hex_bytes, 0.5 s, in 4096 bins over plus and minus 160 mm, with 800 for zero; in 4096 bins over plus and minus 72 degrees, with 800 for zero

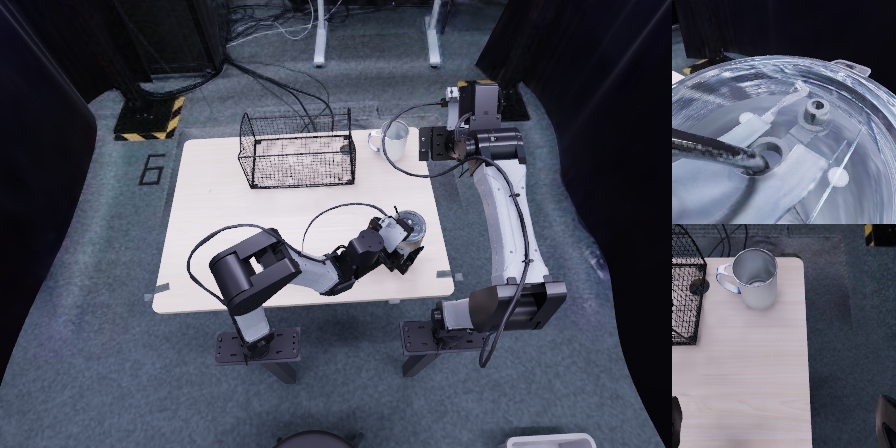R 224 622 555, -4 72 70, 100 0 6, 97. L 154 827 430, 74 31 60, 63 0 -78, 97. Camera 949, -2 87 49, 100 2 0

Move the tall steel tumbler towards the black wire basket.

8008008008008008000067FD7FF7F88077FD7FD2BA
